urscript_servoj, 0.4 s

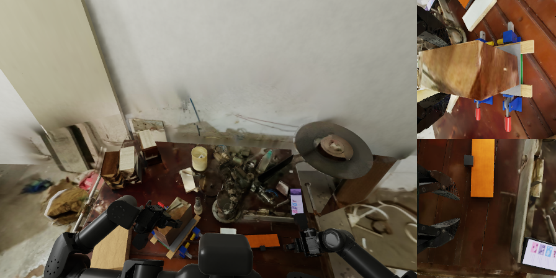R joints -73 -102 85 -133 -124 53 -41, 261 -366 74, 20 3 -98, 14 -99 -1, 40. L joints -15 76 4 -138 -32 -71 -65, 323 223 209, 42 -26 -87, 51 86 0, 78. Camera -92 34 1226, 68 4 -74, 7 -100 1
servoj([-1.2672, -1.7840, 1.4865, -2.3211, -2.1727, 0.9294, -0.7078]) # right
rq_move(149) # right
servoj([-0.2619, 1.3230, 0.0719, -2.4005, -0.5607, -1.2466, -1.1284]) # left
rq_move(44) # left

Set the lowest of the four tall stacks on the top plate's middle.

rq_move(147) # right
servoj([-0.2452, 1.3195, 0.0884, -2.4033, -0.5604, -1.2425, -1.1341]) # left
rq_move(1) # left
